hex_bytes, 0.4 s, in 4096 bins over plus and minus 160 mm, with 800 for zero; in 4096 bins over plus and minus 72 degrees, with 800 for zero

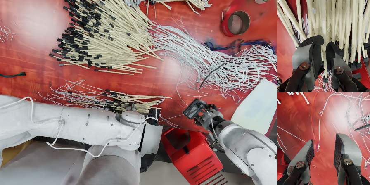R 239 570 -185, -26 94 22, 65 0 76, 29. L -43 652 -226, -7 99 -8, -20 -10 -98, 3. Camera 722, 0 98 -21, 100 0 0

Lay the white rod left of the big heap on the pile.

800800800800800800BFB8578148937F88087DDFFF
